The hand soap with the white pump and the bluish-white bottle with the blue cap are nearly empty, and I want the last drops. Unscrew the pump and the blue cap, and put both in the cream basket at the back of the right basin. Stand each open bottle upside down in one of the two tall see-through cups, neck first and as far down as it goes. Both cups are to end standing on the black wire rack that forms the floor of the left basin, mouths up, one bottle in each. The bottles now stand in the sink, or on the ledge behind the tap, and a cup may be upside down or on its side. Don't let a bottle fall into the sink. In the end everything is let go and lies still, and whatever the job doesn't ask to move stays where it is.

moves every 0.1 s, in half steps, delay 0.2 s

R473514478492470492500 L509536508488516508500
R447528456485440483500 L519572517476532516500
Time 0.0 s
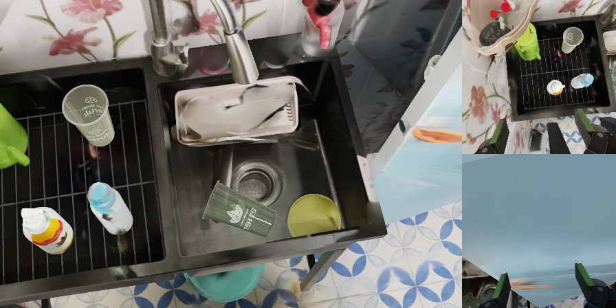C568 R608662341485553583599504516088e590636174 L392665304490589545598502518088e435618161

R437524445485428485500 L524596530469540517500
R444524452485430483500 L521590533471544516500
R443534456483432480500 L520588526473546512500
R444530457483432478500 L520588524474546511500
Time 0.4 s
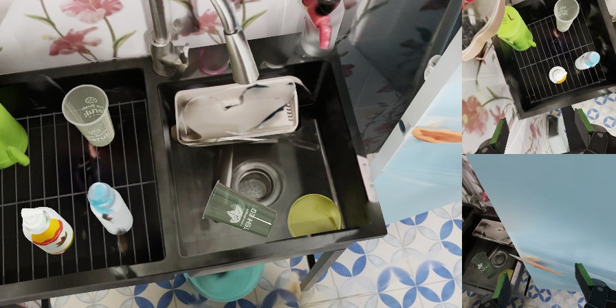C568 R597668332460563566584496554088e599644173 L396680307490595531599514491088e430609170

R444530457484432476500 L520586526475546509492
R442532458484434476500 L521584528475548507492
R440532462486434472500 L518576525479550504490
R438534461486434470500 L517572522480552502500
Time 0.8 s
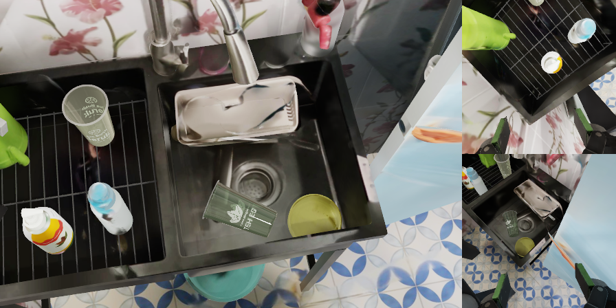C568 R584675322446578533544493589088e614643182 L401700311490598514587516454082e423598189

R433536463489436469500 L514560519486552498490
R429538461491436470500 L512554518489552495495
R420544464494438467500 L509554515491554492494
R413548465496438464500 L512558512491554490500
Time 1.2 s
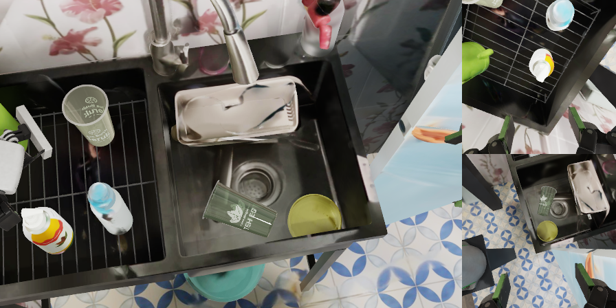C568 R570683313457590500494497600088e625634197 L404714315492600504562508422072e418593208

R403552472504442460500 L510574513495538491500
R400554479508446460500 L505586509499526493500
R396556489516454461500 L502556505500514496500
R396556495523458462500 L502514505
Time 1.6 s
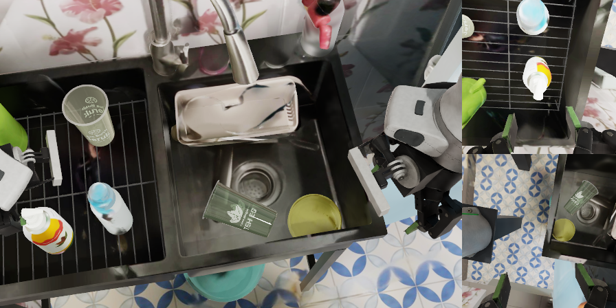C568 R551694305487598486450506586088e627621216 L406728317499600500533501405068e416592221

R392554498529460462500e409414596 L501486503
R395554497531462463500e381418586 L501494498
R394552499535460465500 L501504498
R392552498539458464500
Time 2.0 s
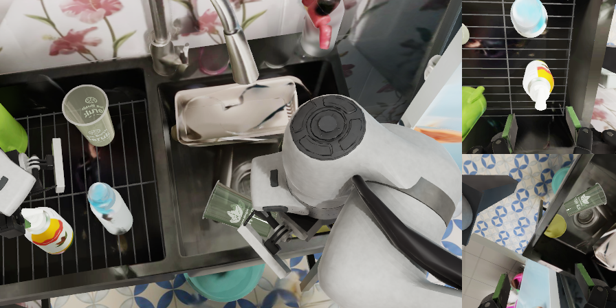C568 R529706303517598504427510567088e611604236 L407732317500600500529500404068e416592226

R399544496548458468500
R406534495552460474500
R429516494558462486500
R440506492562462492500
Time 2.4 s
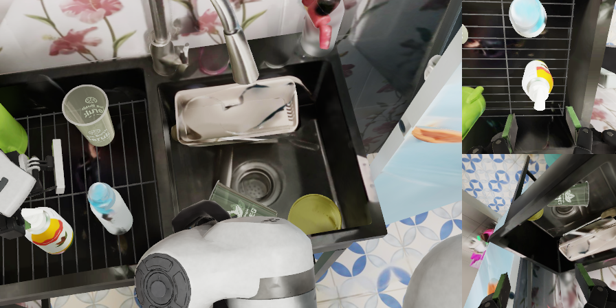C568 R507716302534584542411513544088e580593246 L407733317500600500529500404068e416592227

R441504486564460497500
R433508483563460501500
R425510481563460501500
R422506478564460503500
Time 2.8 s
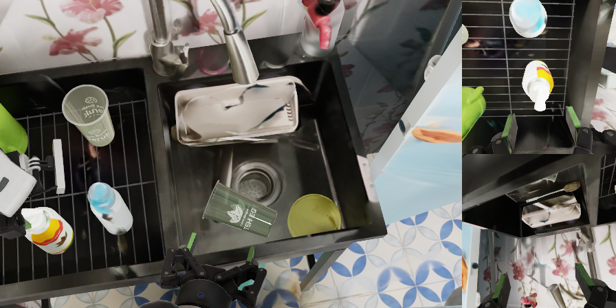C568 R493718299519553583402503520088e560593244 L407733317500600500529500404068e416592227

R417508476561462504500
R417510476561460504500
R449506487536478502500
R486504496508496501500
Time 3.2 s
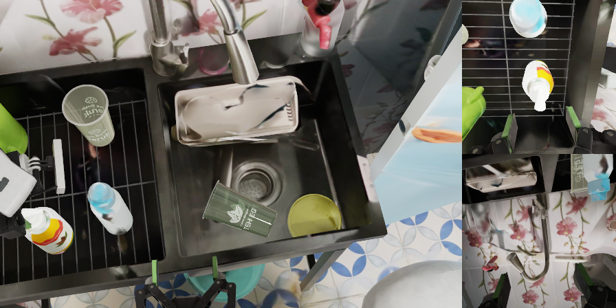C568 R477719294490510599401500490088e534602240 L407733317500600500529500404068e416592227

R498488504
R502494501
R505508498
R501504498
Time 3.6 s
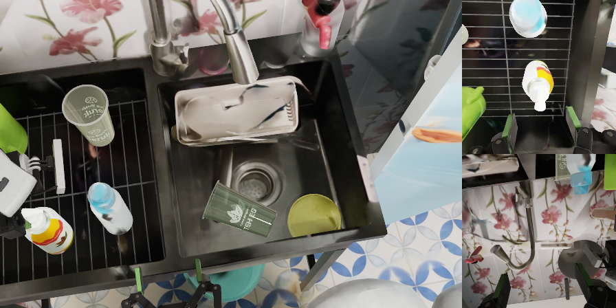C568 R472719294484501599401500484088e525607239 L407733317500600500529500404068e416592227

hold
hold
hold
L497524501
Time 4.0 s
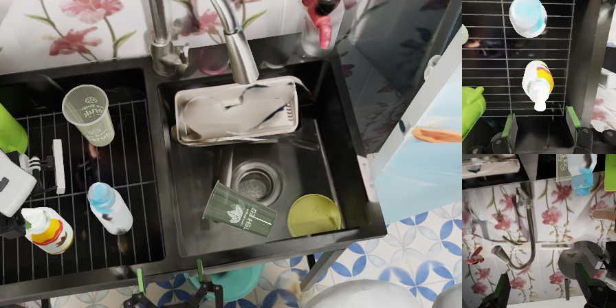C568 R473720293484501599401500484088e524608239 L407733317500600500529500404068e416593228

L497548501
L499564502
L503560503
L501544503
L500536500
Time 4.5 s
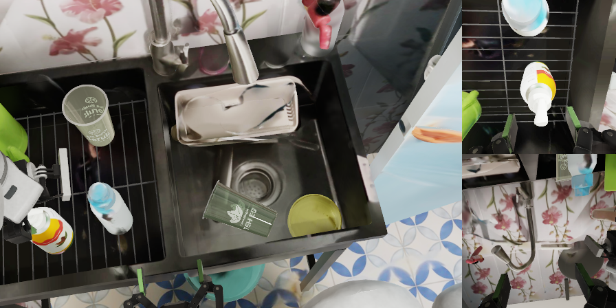C568 R473720293484500599401500484088e524608239 L406743317500600500529500404068e418594236

L502518501500498500460
L502506501500498500460
L501498503500500500460
L499498502500500500460
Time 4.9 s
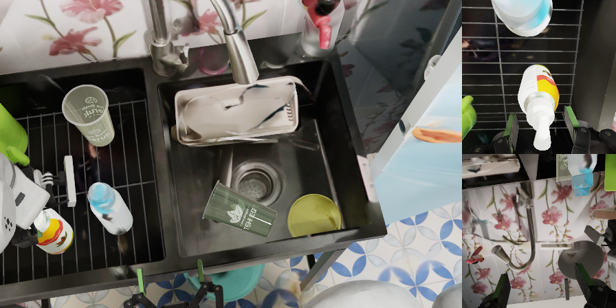C568 R473720293484500599401500484088e524608239 L406749317500600500529500404060e419596244

L500498500500500500460
L500500500500500500463
L500500500500500500465
L500500500500500500465
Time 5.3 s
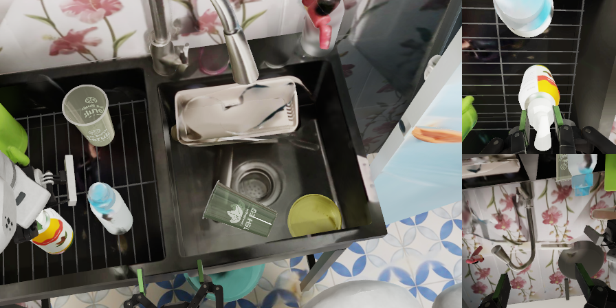C568 R473720293484500599401500484088e524608239 L407749317500600500529500404035e419596244

L503470499498500499465
L503442499498502499490
L513402495493512495490
L522388490488522493490
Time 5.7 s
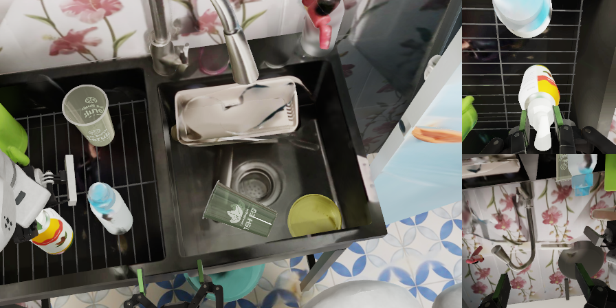C568 R473720293484500599401500484088e524608239 L407746317500600500529500404035e419595241

L537394485481532490490
L546406485477540488490
L551428482475544487490
L549438486475544487490
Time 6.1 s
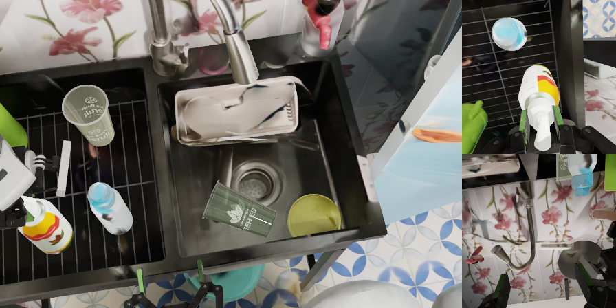C568 R473720293484500599401500484088e524608239 L413725315504599489508489401035e416592225

L552446485477544488490
L557448489479546487490
L566450493488548486490
L570450495495548487490
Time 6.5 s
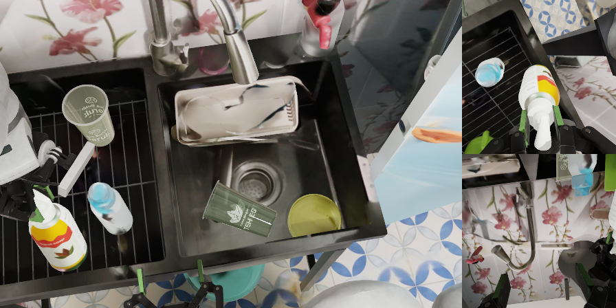C568 R473720293484500599401500484088e524608239 L423714311505595471473473408035e417592225

L576456500506546485490
L582460502515544485490
L582470507526540485490
L583478509530538485490
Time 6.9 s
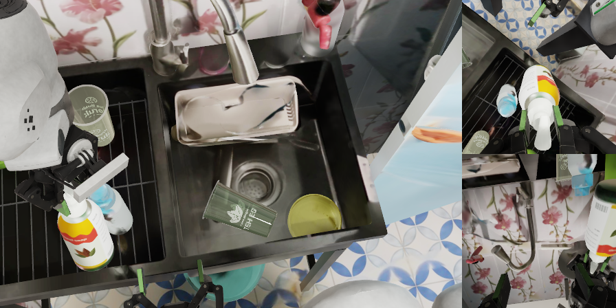C568 R473720293484500599401500484088e524608239 L441704312503596471435480426035e418592223

L587486500531538487490
L591490491530538491490
L589500470525536502490
L582508456519534512490
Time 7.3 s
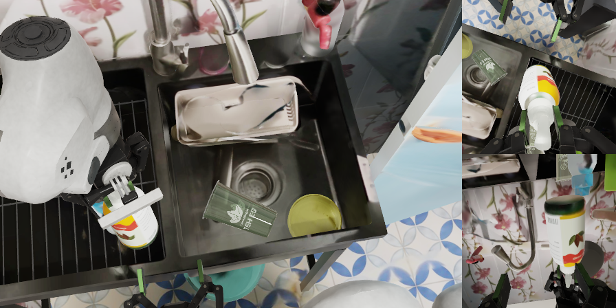C568 R473720293484500599401500484088e524608239 L457701313505599490417499444035e416592215

L545504471509518510490
L513496495
L485492509
L496494500
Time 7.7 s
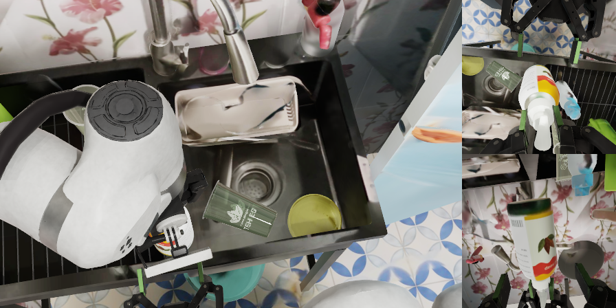C568 R473720293484500599401500484088e524608239 L472703307499600500408499461035e416593210

L503494497
L501494498
L501494498
L501494498
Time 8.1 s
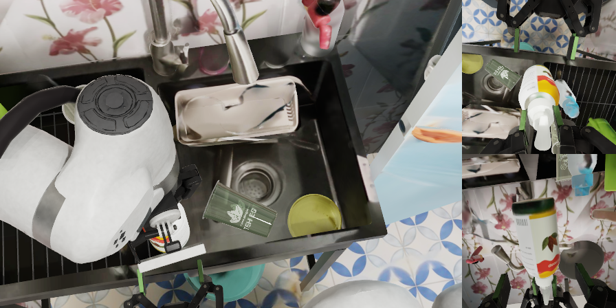C568 R473720293484500599401500484088e524608239 L470702307500600500408500461035e415593210

R496502529 L501494498
R490504559502500501500 L501496498
R485506581
R484508578
R485504557
R488504545
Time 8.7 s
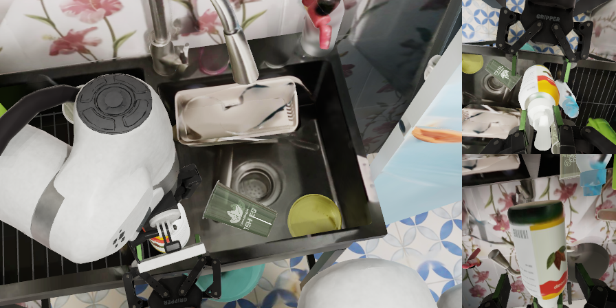C568 R471720307485499599401500485088e523608243 L470702307500600500408500461035e415593210

R491504522501498498460
R493504510503498499460
R497504501502498501460
R497502501499498502460
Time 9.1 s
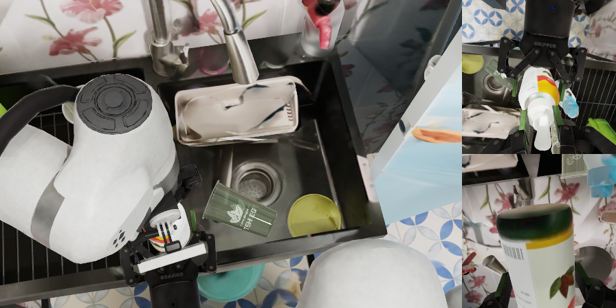C568 R470720313484499599401501484080e523608246 L470702307500600500408500460035e415593210

R499504502500500500460
R499504502500500500460
R499502502500500500460
hold
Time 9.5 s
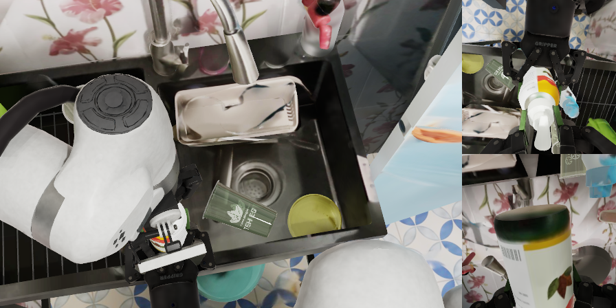C568 R470720313484499599401500484068e523608246 L471702307500600500408500460035e415593210

R499502502
R499502502
R499502502
hold
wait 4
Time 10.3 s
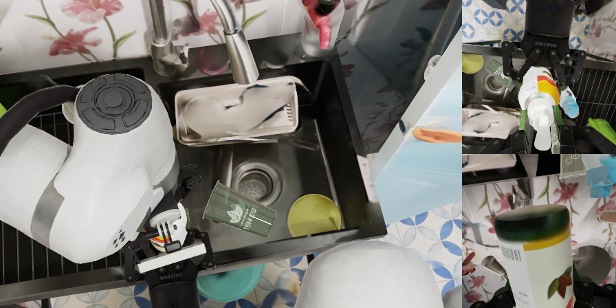C568 R469720313484499599401500484068e523608246 L470702307500600500408500460035e415593209

L500498500501480498490
L500498500502460494490
L501498498505440493490
L501500498505428493490
R504504502 L501500498505420493490
R504504502 L501498498504416491490
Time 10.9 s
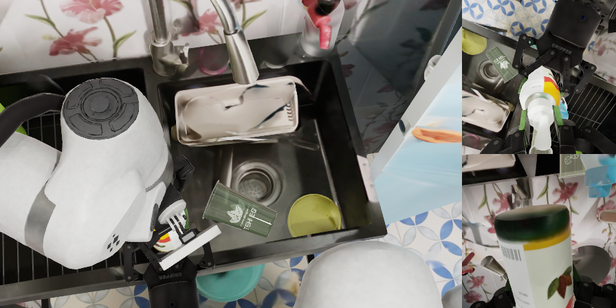C568 R469720313484499599401500484068e522609246 L470702307503600502428504431035e415593207

R504502502 L499498497506416492490
R504502502 L500498496506416492490
R506502502 L502496496506414492490
R506502502 L502494496505414493490
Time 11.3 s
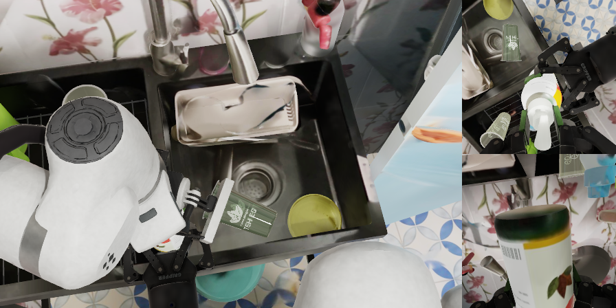C568 R469720313484498599401500484068e522609246 L470702307506599508484509402035e417594201

R503498503 L500496496505416493490
R501492503 L498500495505418493490
R501492503 L500500496503424493490
R503492503 L500500496502428494490
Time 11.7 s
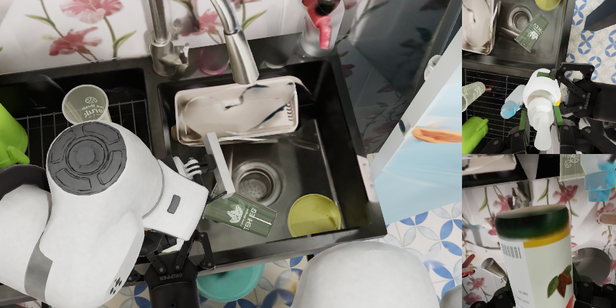C568 R469721313484500599401500484068e522609246 L471699307504598517554512417035e421596193

R503492503 L499498497502436494490
R502494501 L499496497502444496490
R500494500 L500488496501460498490
R500494500 L502484496501474498490
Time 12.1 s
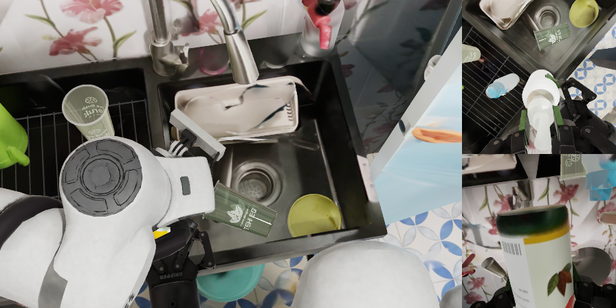C568 R469721313484499599401500484068e522609246 L471698306501598520585510449035e426598188

R501494498 L501476498501488498490
R500494496 L503472499
R500494496 L502484501
R500494496 L499496502
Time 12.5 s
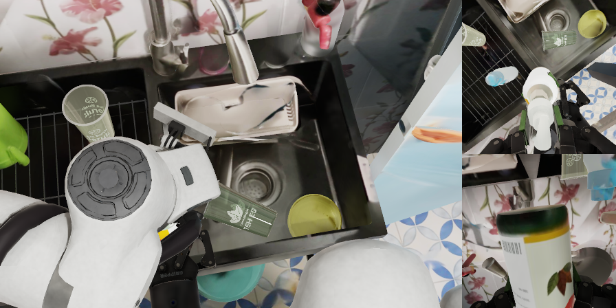C568 R470721314484499599401500484068e522609246 L471694305498598521592510463035e428600185

R500494496 L498504504
R499494497 L500502504
R499496497 L500502504
L500502504
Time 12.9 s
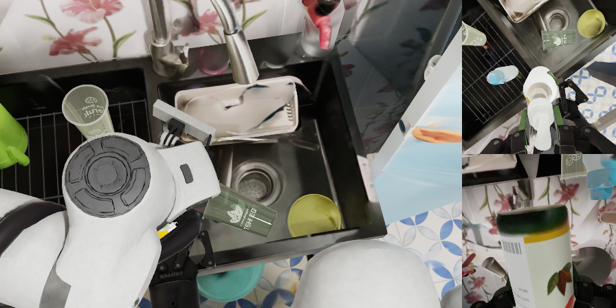C568 R470721314484499599401500484068e522609246 L471692305498598520592509463035e427600184

L500502504
L500502504
hold
hold
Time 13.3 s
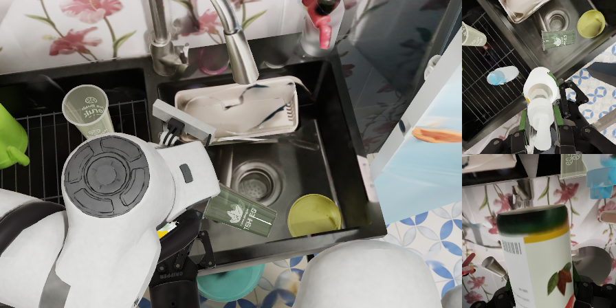C568 R470721313484499599401500484068e522609246 L471693305498598521592509463035e427600184

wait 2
L507492535508522508490
L512486570515546515490
L514494584515554517490
L511504576511554515490
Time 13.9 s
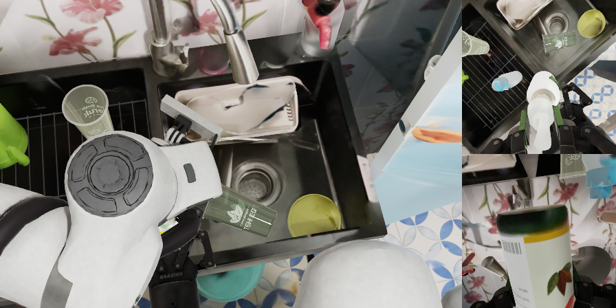C568 R469720313484499599401500484068e522609246 L472691312497596527584517448035e428599188

L510514569508556517490
L509522565506556518490
L511534561504556517490
L508538558500556515490
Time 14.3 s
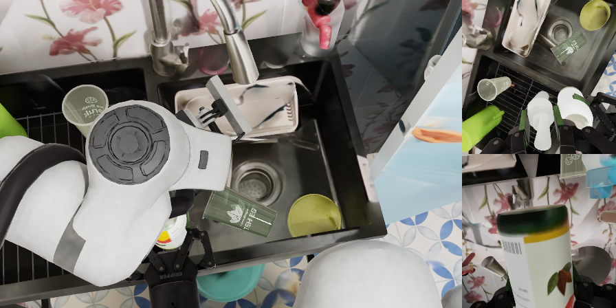C568 R469720313484499599401500484068e522609246 L474693326498594534556529423035e429594201

L506546553499556517490
L508550553499556517490
L506556557502558516490
L503558564505558515490
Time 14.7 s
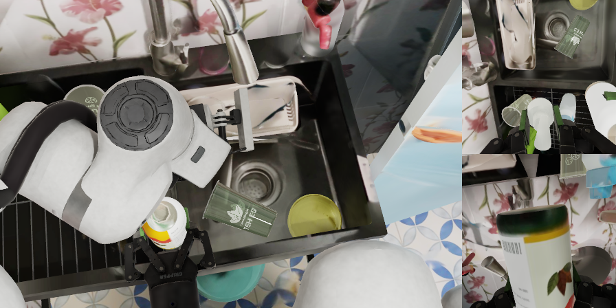C568 R469720313484499599401500484068e522609246 L476702338500594534514534407035e429593219

L497562573511556509490
L495566578517556507490
L493570584523556501490
L496570587525554498490
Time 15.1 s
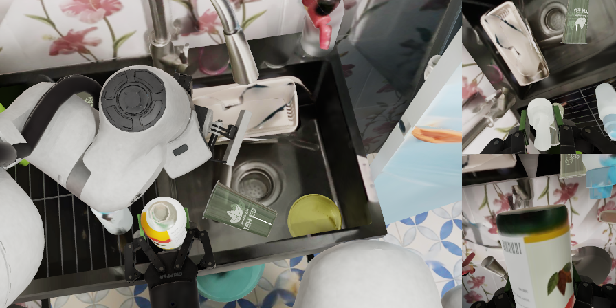C568 R469720313484499599401500484068e522609246 L475717354508592539465540415035e428597243

L512578579523552497490
L529586571519552497490
L559586551513550501490
L564584543507546503490
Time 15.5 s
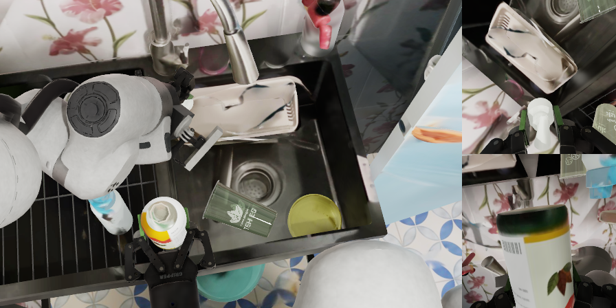C568 R469720313484499599401500484068e522609246 L476731368525585547439551440035e425606264

L577580528503540508490
L581578524501536507490
L576582526499530506490
L573586527499526506490
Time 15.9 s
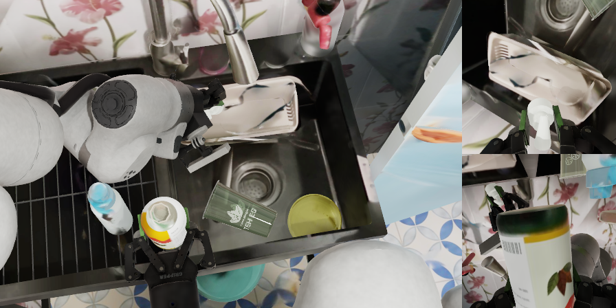C568 R469720313484499599401500484068e522609246 L492752376537584539419550469035e422627285

L563586531500520504490
L561582530500514504490
L543564527501508503490
L531548524
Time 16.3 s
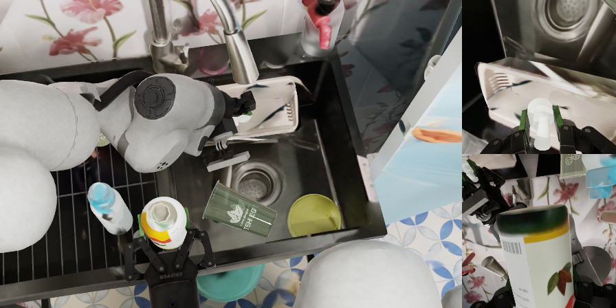C568 R469720313484499599401500484068e522609246 L506771381540586533414547482035e425644295

L512520514500500500516
L507506505500500500516
L502498501499500502516
L503500499500500500510
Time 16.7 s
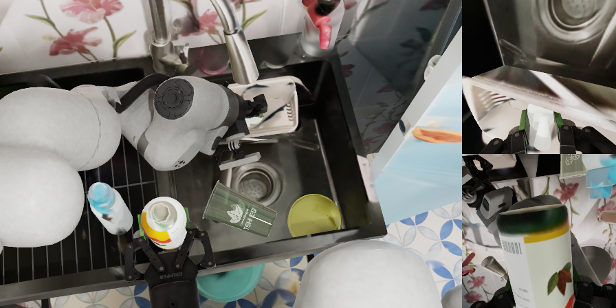C568 R469720313484499599401500484068e522609246 L509777384540586533414547483038e428653298

hold
hold
hold
L504498500
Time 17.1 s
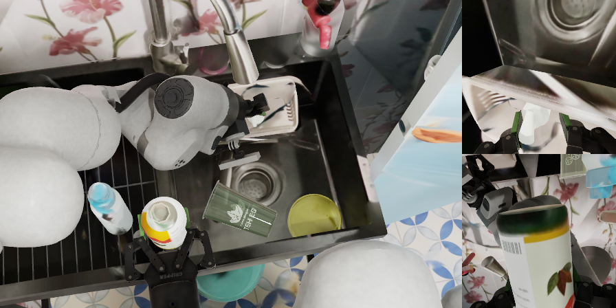C568 R469720313484499599401500484068e522609246 L509777384540586533413547483051e428653298

hold
hold
hold
hold
